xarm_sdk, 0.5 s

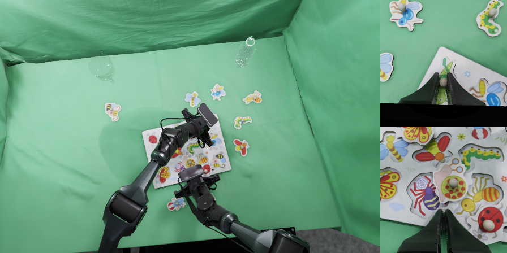R 263 -16 20, 49 17 -85, 30 -95 -2, 0. L 453 -86 20, 32 -49 -81, -84 -54 0, 11. Camera 251 -7 1037, 19 -2 -98, -10 -100 0
right.set_servo_cartesian([262.8, -15.7, 19.6, -178.7, -31.2, 16.6])
right.set_gripper_position(0)
left.set_servo_cartesian([452.8, -85.8, 19.7, -179.7, -35.4, -57.6])
left.set_gripper_position(97)

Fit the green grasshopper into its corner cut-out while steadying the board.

right.set_servo_cartesian([259.9, -19.2, 12.8, -179.6, -29.7, 17.1])
left.set_servo_cartesian([452.6, -85.4, 19.6, -179.8, -35.4, -57.2])
left.set_gripper_position(237)
